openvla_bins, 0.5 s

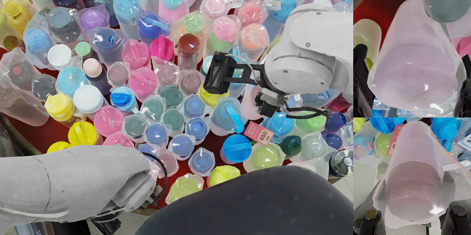R 174 -38 720, 0 21 98, 31 -93 20, 55. L -94 152 866, 0 21 98, -73 -67 14, 85. Camera 1049, 0 -21 -98

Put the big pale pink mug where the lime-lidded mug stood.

128 128 128 128 128 128 30 136 124 66 128 128 128 95
